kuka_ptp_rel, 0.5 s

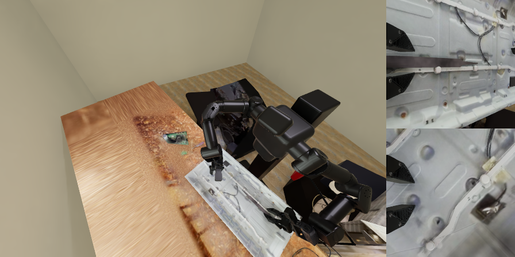R joints 81 -159 -65 -99 -123 60 -29, 350 -52 15, 0 1 -100, 87 -50 -1, 36. L joints 57 36 40 -121 6 -4 -75, 177 336 25, 18 -64 -75, -96 -27 0, 35. Camera 699 270 1139, -27 -56 -78, -90 43 0

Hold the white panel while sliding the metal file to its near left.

R: PTP_REL {A1 -1.33, A2 0.36, A3 -0.35, A4 -0.68, A5 -1.43, A6 0.64, A7 -0.46}
R: GRIP(35.9)
L: PTP_REL {A1 0.74, A2 -0.30, A3 1.86, A4 -1.81, A5 0.91, A6 1.23, A7 -0.94}
L: GRIP(37.5)
